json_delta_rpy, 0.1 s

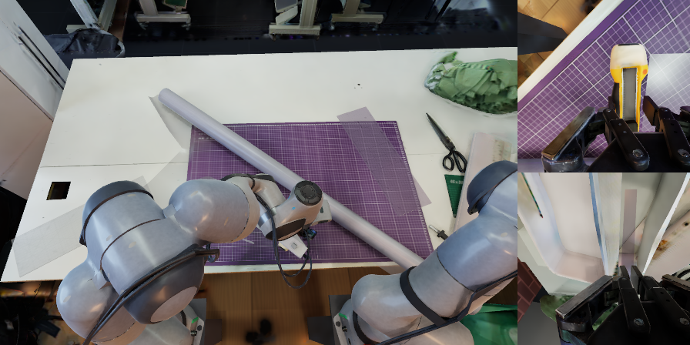R 367 -934 175, 44 -21 -87, 3 98 -22, 12. L 282 -99 58, 0 -1 -100, 65 76 0, 43. Camera 8 32 1056, 45 -1 -89, -3 -100 0

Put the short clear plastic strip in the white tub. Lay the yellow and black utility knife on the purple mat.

{"right": {"position": {"x": -0.4, "y": 0.6, "z": -2.8}, "grip": 0.00}, "left": {"grip": 0.03}}
